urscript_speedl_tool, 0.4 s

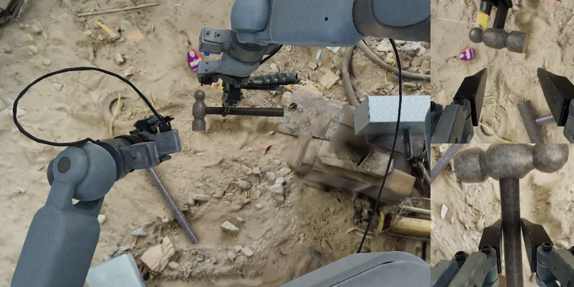R 21 1148 335, -18 93 -32, 2 33 94, 20. L -87 1075 268, 42 80 43, 22 38 -90, 49. Camera 1332, 0 98 22, 100 0 0

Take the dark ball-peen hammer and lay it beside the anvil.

speedl(in_tool([0.036, -0.039, 0.011, 0.00, -0.05, -0.17]), a=5) # right
rq_move(255) # right
speedl(in_tool([0.028, -0.006, 0.017, -0.10, -0.02, 0.15]), a=5) # left
rq_move(141) # left
